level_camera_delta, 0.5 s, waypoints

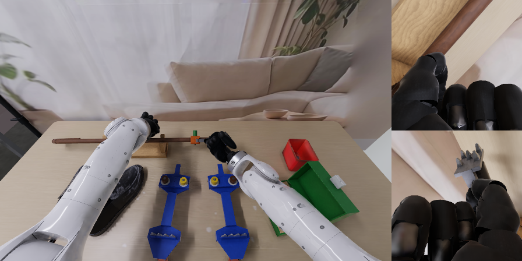R 73 532 445, -18 81 56, 49 57 -66, 0, tips 2 -147 193, 15 -148 190, -4 -124 120, -5 -129 104, 21 -117 96. L -200 537 476, -1 100 1, 0 -1 100, 0, tips 4 158 193, 11 152 180, -4 128 108, 4 136 94, 15 128 80. Camera 622, -1 72 70, 100 1 0

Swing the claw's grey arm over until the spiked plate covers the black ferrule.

R498488485500500500500i500500500m500500500r500500500l500500500 L500502496499500500500t500500500i500500500l500500500
